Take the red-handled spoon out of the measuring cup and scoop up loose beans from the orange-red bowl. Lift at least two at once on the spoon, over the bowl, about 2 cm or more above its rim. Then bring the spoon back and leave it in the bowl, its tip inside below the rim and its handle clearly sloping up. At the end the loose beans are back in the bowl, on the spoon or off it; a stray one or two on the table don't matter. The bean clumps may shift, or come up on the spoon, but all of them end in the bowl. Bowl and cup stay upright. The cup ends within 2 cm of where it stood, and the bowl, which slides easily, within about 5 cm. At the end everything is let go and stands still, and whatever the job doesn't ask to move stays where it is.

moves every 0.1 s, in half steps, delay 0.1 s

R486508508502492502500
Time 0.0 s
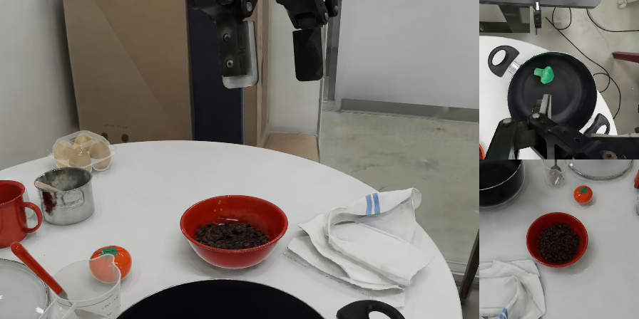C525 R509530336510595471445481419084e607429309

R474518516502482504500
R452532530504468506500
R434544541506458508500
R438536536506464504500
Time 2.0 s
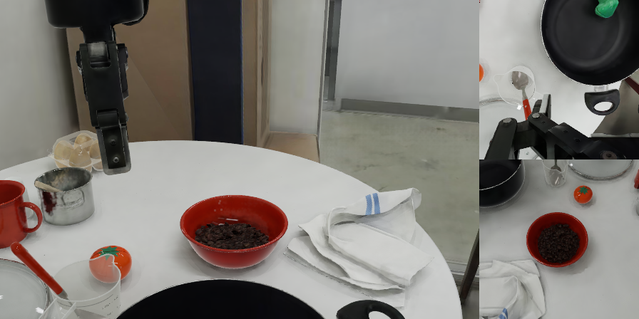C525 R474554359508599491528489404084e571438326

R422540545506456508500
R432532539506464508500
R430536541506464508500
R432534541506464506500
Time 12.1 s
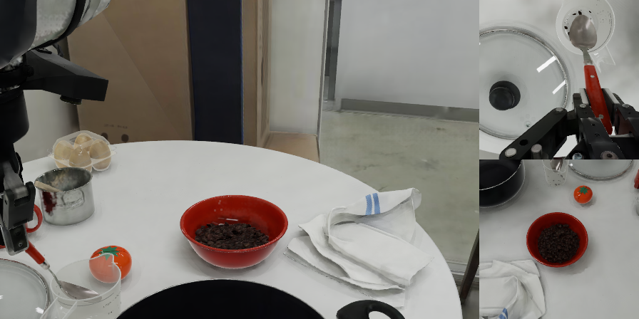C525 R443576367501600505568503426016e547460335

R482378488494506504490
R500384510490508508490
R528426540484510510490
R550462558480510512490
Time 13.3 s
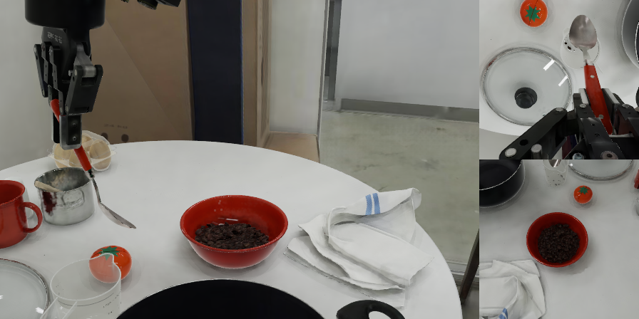C525 R458558385490599491560498420016e562448340

R548506554486506518490
R536504544488504516490
R538504548488504516490
R538506552488506518490
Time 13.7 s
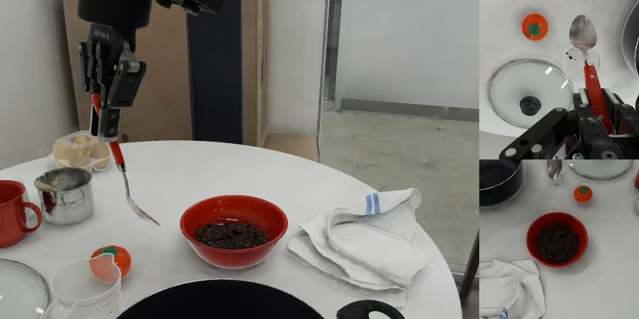C525 R465559392485598485557497418016e567446343

R544508560486506518490
R532506548490506516490
R534508552490506516490
R534510552490506516490
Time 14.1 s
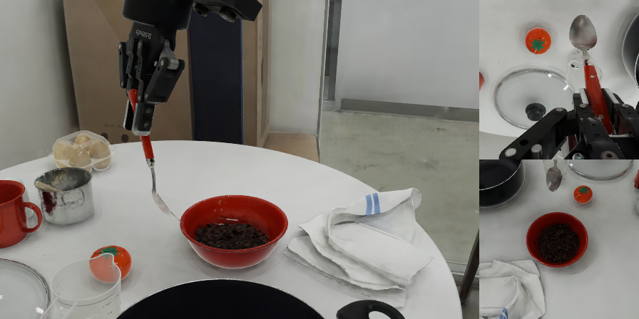C525 R473561400479596480555495417016e570446346

R542512560488506518490
R530510548490504516490
R532514552490504516490
R534518554488504516490
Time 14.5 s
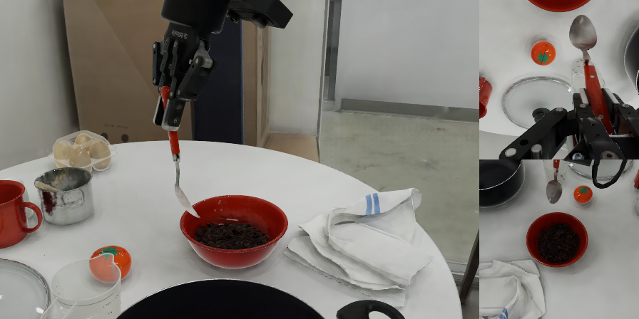C525 R481562409473593477553494415016e574446350

R538522562486506516490
R526520550488504514490
R528524556488504514490
R528526560488504514490
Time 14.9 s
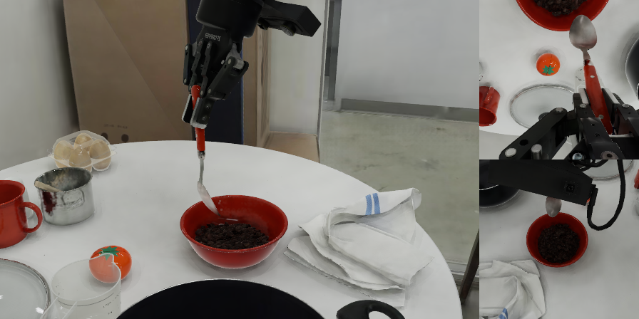C525 R489565416468591474550493414016e577447353

R528526564486504516490
R518522558488504514490
R514520558488504514490
R508516552490502514490
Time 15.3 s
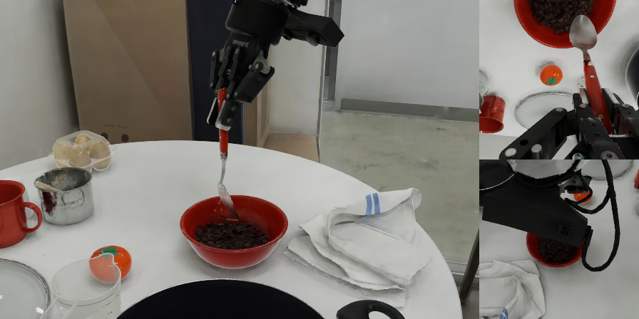C525 R496568422465589471549491413016e579449357

R504514548490502514490
R502514544492502514490
R498512542492502512490
R496512538494502512490
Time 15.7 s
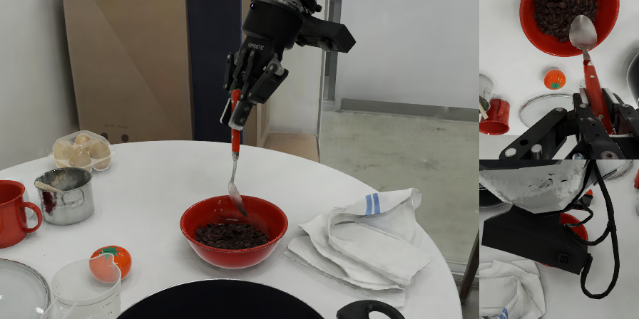C525 R500569426462587469548490413016e580451360

R494510534494502510490
R494510532494502510490
R494510532494502510490
R494510534494502510490
